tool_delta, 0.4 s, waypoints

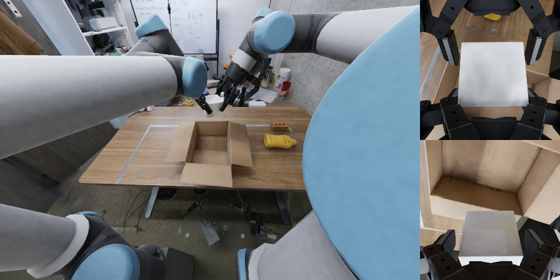R 28 279 479, -49 86 -12, 23 0 -97, 85. L -16 282 468, 49 87 12, 23 0 -97, 62. Camera 615, -1 72 69, 100 2 0

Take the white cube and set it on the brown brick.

R500501506500500500488 L500500500500500500460
